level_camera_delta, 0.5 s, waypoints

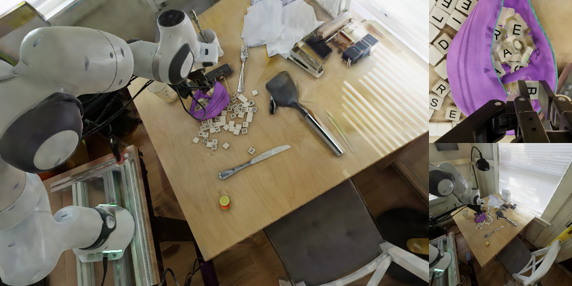R -289 801 518, -11 99 0, -70 -7 71, 17. Camera 868, -27 90 34, 96 29 0

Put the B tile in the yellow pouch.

R500512509501502500483
